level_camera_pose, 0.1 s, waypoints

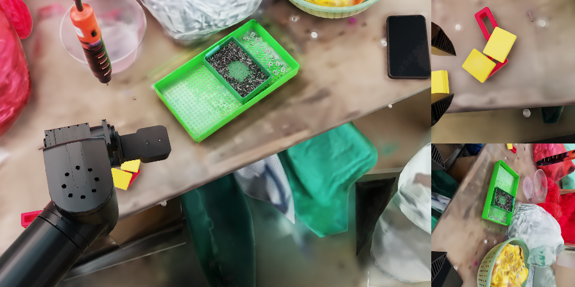R 361 752 346, -68 58 45, 57 1 82, 94. L -210 945 255, -11 99 -1, 25 2 -97, 49. Camera 986, 0 94 34, 100 0 0
R590688337432558545557501582094 L447736314489599499525502403049

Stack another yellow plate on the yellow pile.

L457735322473596502501502400049
